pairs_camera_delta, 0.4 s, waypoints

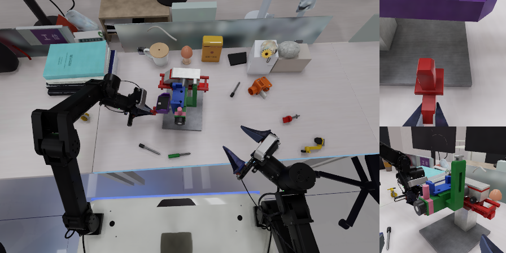R 134 36 580, -73 -63 25, 68 -66 33, 86. L -164 -61 819, 83 26 49, -6 92 -39, 10. Camera 793, 1 -39 -92

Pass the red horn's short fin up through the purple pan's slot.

R: position x=+0 y=+0 z=+0 rotation rx=-0.1 ry=+0.0 rz=+0.1 grip=+1 | L: position x=+17 y=-4 z=-10 rotation rx=-0.1 ry=+1.8 rz=-0.9 grip=-10
